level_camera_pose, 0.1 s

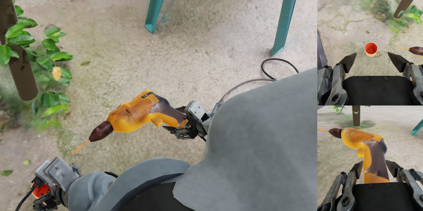R 37 1048 634, -71 52 48, 52 -8 85, 67. L -271 950 379, -52 77 38, 59 0 81, 90. Camera 1084, 0 84 55, 100 0 0
R509762409429552548552492585067 L432737345448577538559500581090

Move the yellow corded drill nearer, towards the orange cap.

R507760410429551549552491585027 L432738345448577538559500581090
